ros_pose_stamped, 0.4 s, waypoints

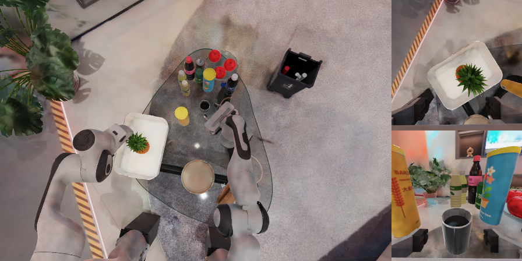R 814 -41 72, 51 80 -32, 84 -54 -1, 76. L 506 336 319, 0 0 -100, 86 -51 0, 78. Camera 499 -32 1234, 16 5 -99, 19 -98 -2
right_pose: {position: {x: 0.8140, y: -0.0411, z: 0.0719}, orientation: {x: -0.713, y: -0.388, z: -0.511, w: 0.282}}
right_gripper: {position: 0.0761}
left_pose: {position: {x: 0.5058, y: 0.3363, z: 0.3191}, orientation: {x: 0.868, y: 0.496, z: 0.002, w: 0.000}}
left_gripper: {position: 0.0780}

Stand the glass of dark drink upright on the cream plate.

right_pose: {position: {x: 0.8369, y: -0.0059, z: 0.0575}, orientation: {x: -0.712, y: -0.391, z: -0.509, w: 0.285}}
right_gripper: {position: 0.0780}
